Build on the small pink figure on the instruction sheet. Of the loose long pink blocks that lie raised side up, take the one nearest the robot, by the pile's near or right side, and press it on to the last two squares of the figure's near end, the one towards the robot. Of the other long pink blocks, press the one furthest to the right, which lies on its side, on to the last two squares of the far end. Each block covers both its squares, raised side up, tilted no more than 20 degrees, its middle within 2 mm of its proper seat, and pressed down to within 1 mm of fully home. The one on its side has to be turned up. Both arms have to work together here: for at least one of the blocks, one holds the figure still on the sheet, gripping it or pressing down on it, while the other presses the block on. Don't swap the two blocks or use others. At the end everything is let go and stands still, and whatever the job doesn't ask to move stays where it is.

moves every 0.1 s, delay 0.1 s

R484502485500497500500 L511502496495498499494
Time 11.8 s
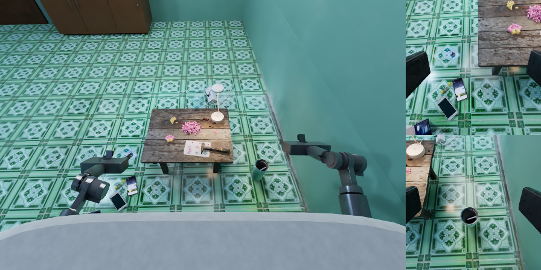C555 R612703383500570571600502497094e614657245 L397713370499569572600503499094e393659236 E500554

R465500472501492500500 L521501495491496498494
R458501466501491500492 L526501495489495498492
R459502466501492500492 L525501495489495498494
R459502466501491500492 L525501495490496498492
R459502465501491500494 L526500495490496498493
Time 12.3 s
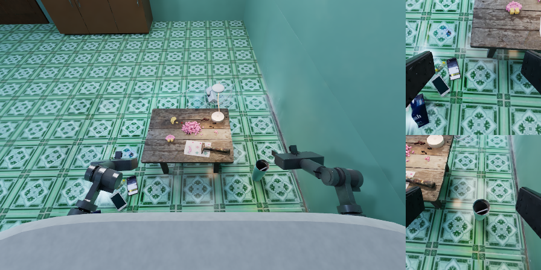C555 R594705366491569572599502511085e613659231 L410716364496583555600500507080e404659243 E500554

R459502466501492500493 L525500495489495497492
R459502466500491500494 L525501496490495497493e510495526
R459502466500491500493 L525501496490496498491e504495526
R459501466501492501494 L524501495489496498493
R459501465501491501493 L524501495489495498492
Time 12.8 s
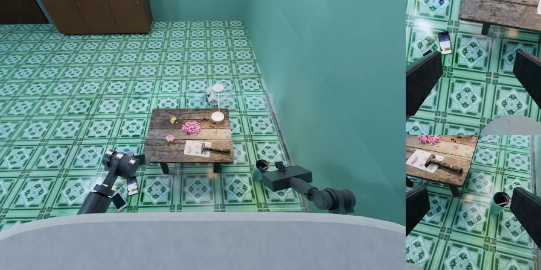C555 R574707347481569570597501525076e611658216 L424719358495594535599498517066e413657255 E500554

R459502465501491500494 L527500496490496498493e508492527
R460502466501492500493 L525501495490496498491e501492527
R458501465501491500494 L523502495489496498493
R459501465501491500492 L524501496489496498492
R459501466501492500493 L526501496490495497493e505488528
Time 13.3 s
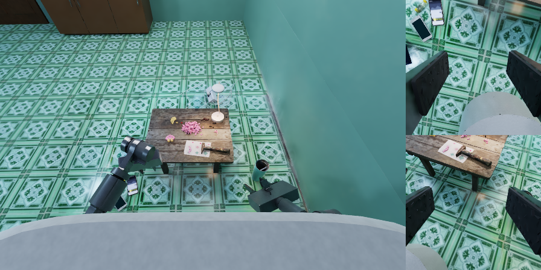C555 R554709328470568567592500540064e608656202 L438721353497599513597500526051e420652268 E500554

R458501465501492500493 L526501496490495497492e500488529
R459501465501491501494 L523501495489496498493
R476500481500495501500 L513499500495498499500
R492498496 L504497505e497497506
R497497501 L499497505e494499504
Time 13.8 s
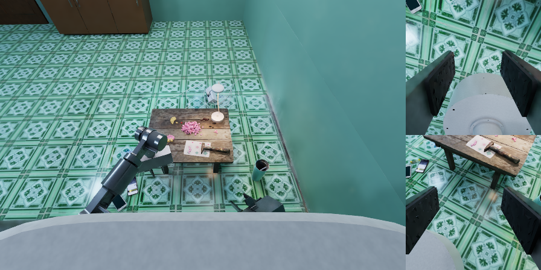C555 R539711314464568564587501549059e606654194 L448722350499600499595501532043e423647277 E500554

R497497502 L498498504
R496497501 L499498504
R496497501 L499498505
R498498501 L500498503
L500499502
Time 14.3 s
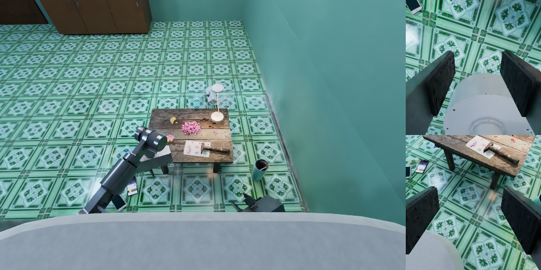C555 R539710315463568564587500549058e606654194 L447722350499600499595501532043e422648278 E500554

hold
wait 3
R500507500e501507501 L500507500e500506501
R500514500e501514500 L500514500e500514501
R500518500e500518500 L500518500e500517501
R500518500e500518500 L500518499e500518501
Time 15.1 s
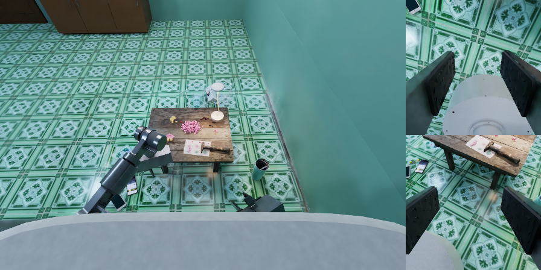C554 R533712314463567564587501550058e601657194 L441724348499600499595501533043e417650276 E500554

R500518500e500518500 L500517500e500517501
R500518500e500518500 L500518500e501517501
R500518500e500518500 L500518500e501517501
R500518500e500518500 L500518500e500518501
R500517500e500518500 L500518500e500518501
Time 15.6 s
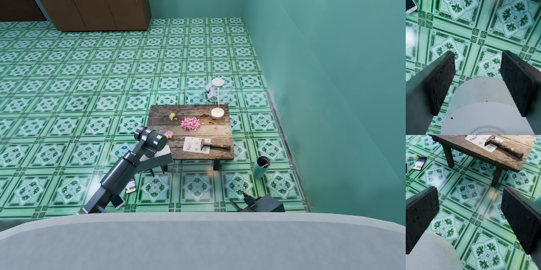C554 R537711315462567563586501551058e606656196 L444724349499600499594501534043e420649276 E500554

R500518500e500518500 L500518500e500518501
R500518500e500518500 L500518500e500517501
R500518500e500518500 L500518500e501517501
R500518500e500518500 L500517500e501517501
R500518500e500518500 L500517500e500518501
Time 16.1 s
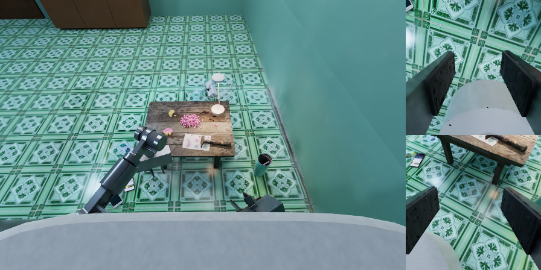C553 R535708318463567564587501550058e603653198 L443721353499600499595501532043e419646280 E500554

R500518500e500518500 L499518500e500518501
R500518500e500518500 L499518500e500517501
R500517500e500518500 L500518500e500517501
R500518500e500518500 L500518500e501517501
R500518500e500518500 L500518500e501517501
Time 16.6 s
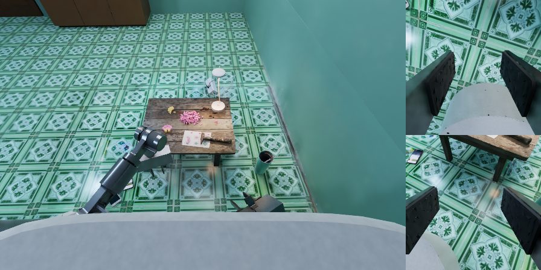C553 R538708319462567563586501551058e607651200 L445720353499600499594501534043e422645280 E500554

R500511500e500512500 L500512500e500512501
R500505500e500506500 L500506500e500506501
R500503500e500504500 L500503500e500503501
R500503500e500505499 L500502499e500504501
R500503500e500506499 L500502500e501505501
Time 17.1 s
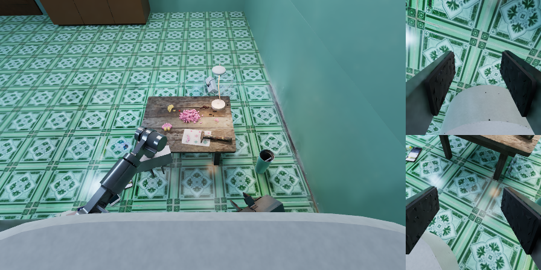C554 R536709316462568563586501551058e605652197 L444721351499600500594501533043e420646278 E500554

R500504500e500504499 L500504500e501504501
R500503499e500504499 L500503500e500503501
R500503499e500505499 L500503500e500504501
R500503500e500506500 L500503500e501505501
R500503501e500505500 L500504500e501504501
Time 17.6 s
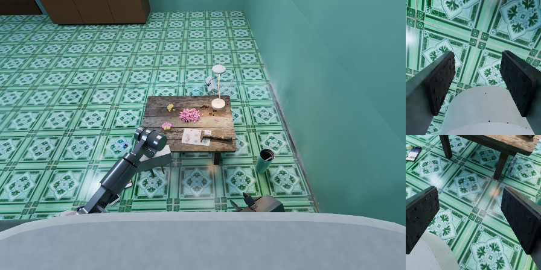C554 R536709317462567563586501551058e605652197 L444721351499600500594501533043e420646278 E500554

R500502500e500504500 L500503500e500503501
R500503499e500504499 L500503500e500504501
R500503500e499505499 L500503500e501505501
R500503500e499507500 L500502500e501506501
R500503500e500505500 L500503500e500504501
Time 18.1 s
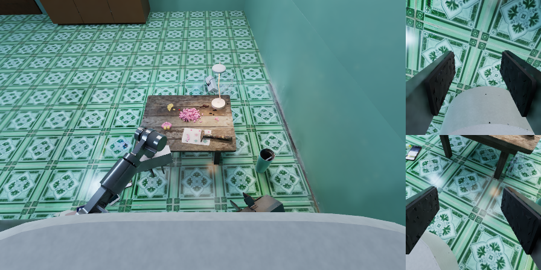C553 R533708319462568564586501550058e602652200 L441720354499600500594501533043e417645281 E500554

R500503500e500504500 L500503500e500503501
R500503500e500505500 L500503500e500504501
R500503500e500506500 L500503500e500505501
R500503500e500504500 L500503499e501504501
R500503500e500504500 L500503500e501503501
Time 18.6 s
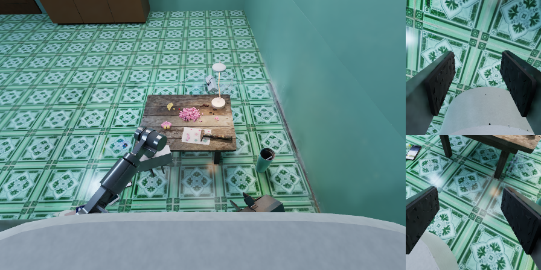C553 R535706321462567564586501551058e604650201 L443719355499600500594501533043e419644282 E500554

Re499504500 L500502500e500503501
Re499503499 Le500503501
Re500503499 Le501503501
Re500504500 Le501503501
Re500504500 Le500503501
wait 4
B504501497
B509503494
B514504491
B517505490
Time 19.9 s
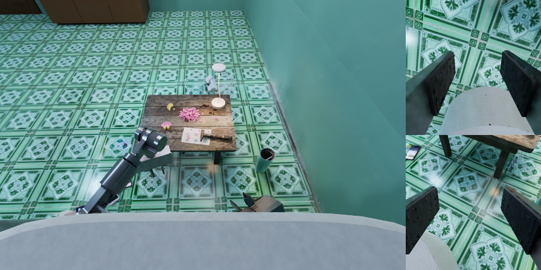C553 R535707321463567564587500550058e604650202 L444719356499600499595501533043e419644284 E500554

B518506489
B518506488
B518506488
B518506487
B518506487
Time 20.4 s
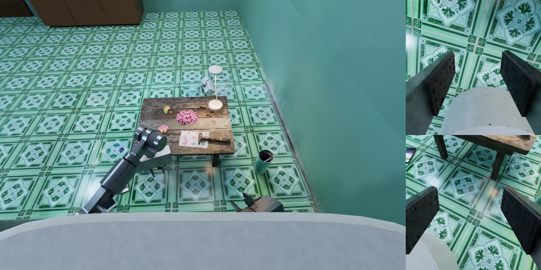C553 R536706317463567564587501549058e603650197 L445718353499600499595501531043e419643281 E500554

B518506487
B518506487
B519506488
B519506488
B519506488
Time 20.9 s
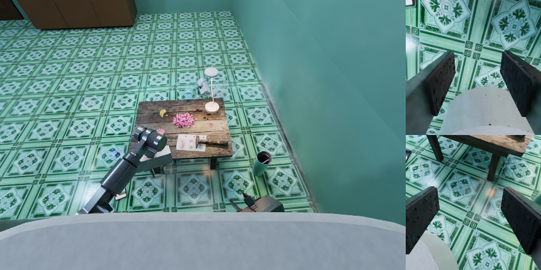C554 R536711318463567564587501550058e604654198 L444723353499600499595501533043e419648280 E500554

B518507487
B518507487
B518507487
B518506487
B518506487
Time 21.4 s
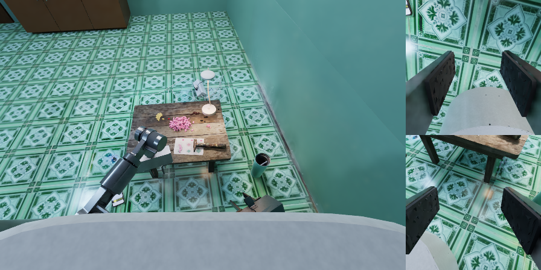C554 R536707319463567564587501550058e604651200 L444719354499600499595501532043e419644281 E500554

B518506487
B518506488
B518506488
B518506488
B518506487
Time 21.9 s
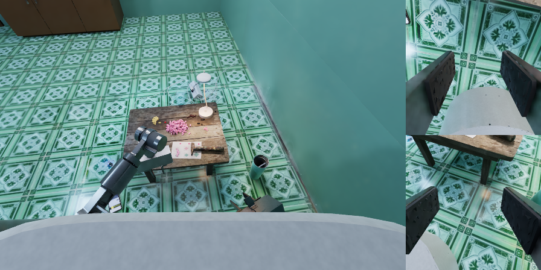C553 R537706321464567564587501549058e604650200 L446718357499600499595501531043e420643285 E500554

B518506487
B518506487
B518506487
B518507488
B518507488
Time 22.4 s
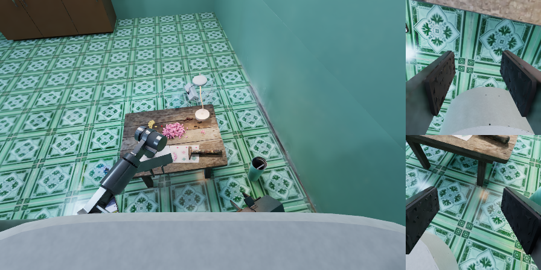C553 R532707318463567564587501550058e600650198 L441719353499600499595501532043e416644281 E500554

B518507487
B518506487
B518506487
B518506487
B518506488
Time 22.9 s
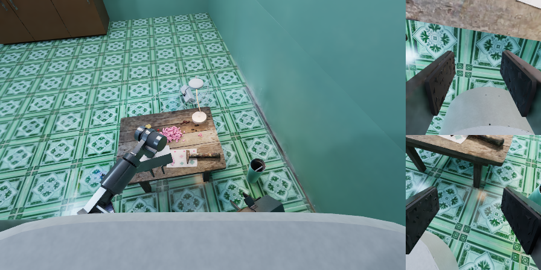C553 R534707321464567564587501549058e601650200 L443719357499600499595501531043e417644285 E500554

B518506488
B518506488
B518506487
B518507487
B518507487
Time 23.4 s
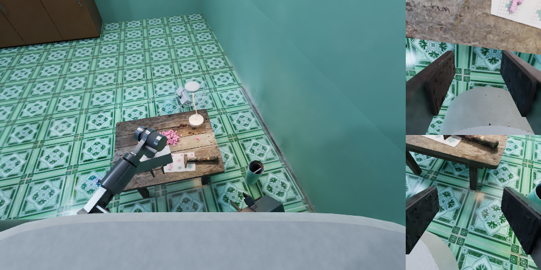C554 R536707320462567563586501551058e605651201 L444720354499600499594501533043e420645281 E500554

B518507487
B518506488
B518506488
B518506488
B518506487
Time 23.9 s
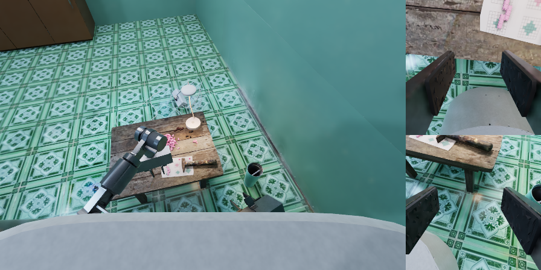C553 R535708320463567564587501549058e603651200 L444720356499600499595501532043e419645283 E500554

B518506487
B518506487
B518507487
B518507488
B518507488
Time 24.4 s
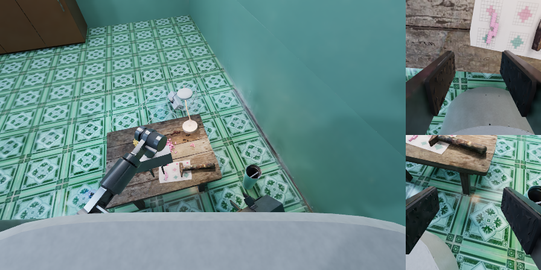C553 R534707322463567564587501550058e601650202 L442719357499600499595501532043e417644285 E500554

B518506488
B518506487
B518506487
B518506487
B518506487
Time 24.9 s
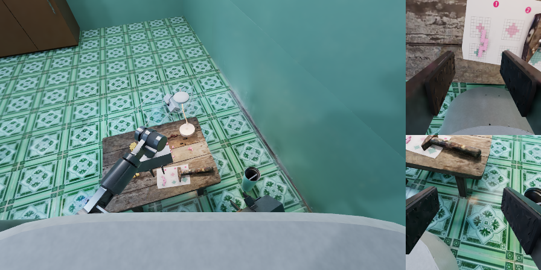C553 R535708321463567564587501549058e602651201 L443720357499600499595501532043e418645284 E500554

B518506488
B518506488
B518506488
B518506487
B518506487
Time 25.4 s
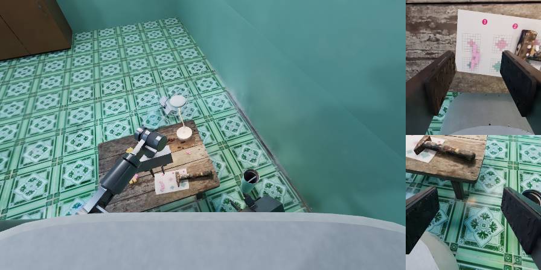C554 R536709320463567564587501550058e604653200 L445721356499600499595501532043e419646283 E500554

B518506487
B518505487
B519505488
B519505488
B519505488
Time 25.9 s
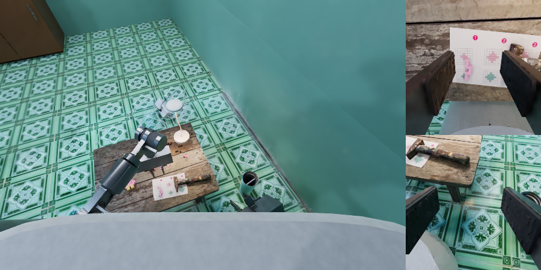C554 R534709318463567564587501550058e602653198 L443721353499600499595501532043e418646281 E500554

B519505487
B518504487
B518504487
B518504487
B518505488
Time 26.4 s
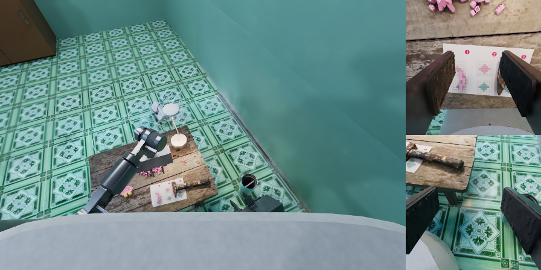C553 R539704320463567564587501549058e606648199 L447716355499600499595501532043e422641283 E500554

B519505487
B519505487
B519504487
B519504488
B519504488
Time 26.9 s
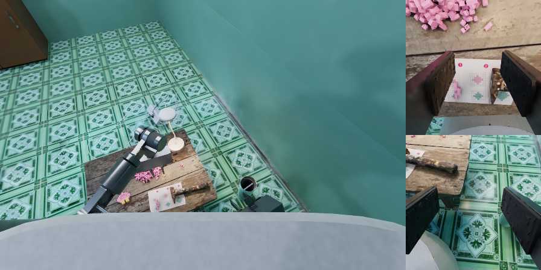C553 R538708322463567564587501550058e606652202 L446720357499600499595501532043e421645284 E500554

B519504488
B519505488
B514503491
B509502494
hold
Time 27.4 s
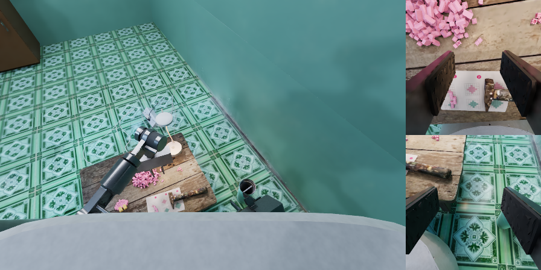C553 R539708320462567564586501550058e607651200 L447720354499600499594501533043e422645281 E500554

hold
hold
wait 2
L498503505
L497506510
L497507513
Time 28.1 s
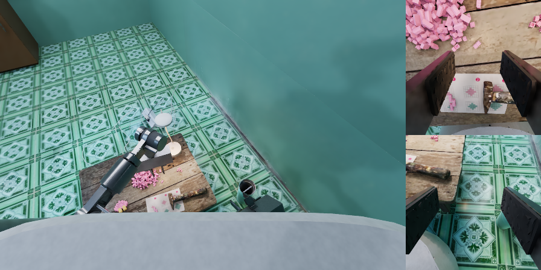C554 R534709318463567564587501550058e602652198 L442722355499600499595501532043e416645282 E500554

L497506513e484493518
L497506512e481493518
L495507512
L496507512
L497505511
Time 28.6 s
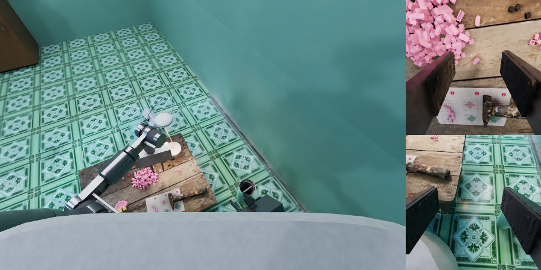C554 R534709318463567564587501550058e602652198 L441726361499600499595501532042e412641290 E500554

L497505511e492491515
L497507511e491491516
L496507511
L498506509
L498505509
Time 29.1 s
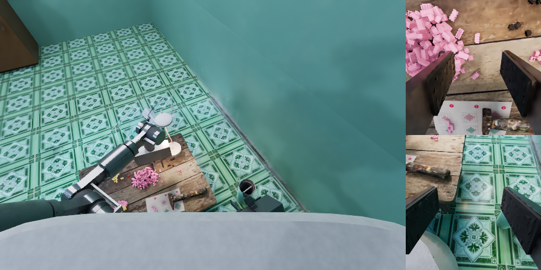C554 R534709318463567564587501550058e602652198 L438729367499600499595501532043e410637296 E500554

L498505508e496491513
L498504508e495491513
L497504506499500500500
L499504506
L499504506
